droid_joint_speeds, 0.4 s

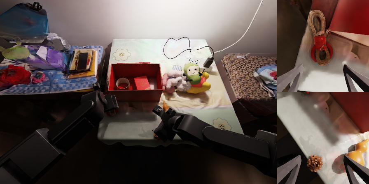R joints -16 39 72 -111 -30 -15 49, 369 -73 102, 31 41 -86, 80 -59 0, 79. L joints 11 -25 -43 99 45 59 -64, 457 174 74, 22 -11 -97, 31 -94 17, 76. Torso joints 20. Base. Camera 219 26 653, 50 -1 -87, 0 -100 1

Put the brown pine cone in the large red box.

[0.10, 0.04, 0.00, 0.04, 0.06, 0.11, -0.10, 0.20, 0.00, 0.00, 0.00, 0.00, 0.00, 0.00, 0.00, 0.23, 0.000, 0.000, 0.000, 0.000]
